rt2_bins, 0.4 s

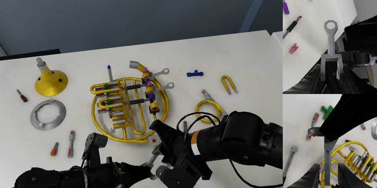R 161 -40 217, 26 44 -86, 62 61 50, 23. L 139 11 190, 6 -93 -36, -34 -35 87, 26. Camera -5 37 736, 54 -9 -83, -17 -99 0

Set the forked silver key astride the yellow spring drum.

0 128 128 129 128 129 128 193 128 128 128 128 128 128 255
